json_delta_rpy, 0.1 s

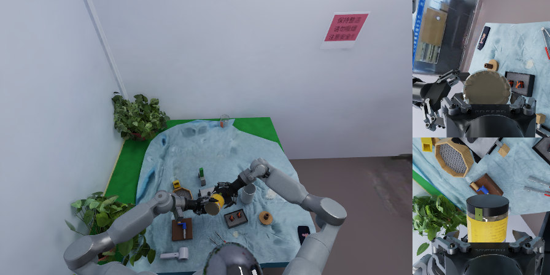R 431 -13 278, -32 75 -58, -65 -62 -44, 102. L 406 6 270, 11 -85 -51, -29 47 -83, 84. Camera -54 47 1345, 67 -1 -75, -5 -100 -2

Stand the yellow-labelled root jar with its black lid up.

{"right": {"position": {"x": -1.3, "y": 1.3, "z": -1.0}, "rotation": {"roll": 0.0, "pitch": 0.1, "yaw": 0.1}}, "left": {"grip": 0.42}}
